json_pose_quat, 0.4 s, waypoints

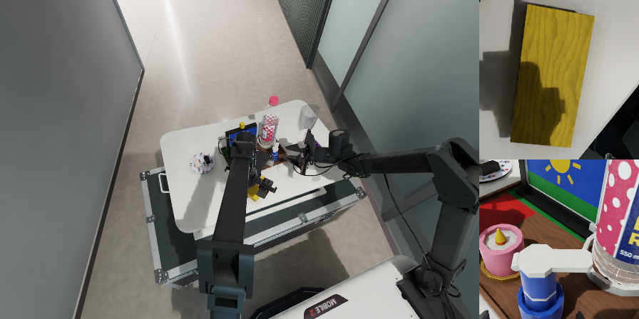R 509 -125 71, 64 69 -35, 73 -68 0, 39. L 423 51 73, 5 -24 -97, -80 -59 10, 63. Camera 142 209 709, 52 -20 -83, -37 -93 0
{"right": {"position": [0.509, -0.125, 0.071], "rotation": [0.229, -0.753, -0.328, -0.523], "gripper": 0.039}, "left": {"position": [0.423, 0.051, 0.073], "rotation": [0.097, 0.889, -0.441, 0.078], "gripper": 0.063}}

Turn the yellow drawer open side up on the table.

{"right": {"position": [0.509, -0.126, 0.071], "rotation": [0.229, -0.753, -0.327, -0.523], "gripper": 0.040}, "left": {"position": [0.425, 0.044, 0.066], "rotation": [0.063, 0.844, -0.520, 0.112], "gripper": 0.064}}
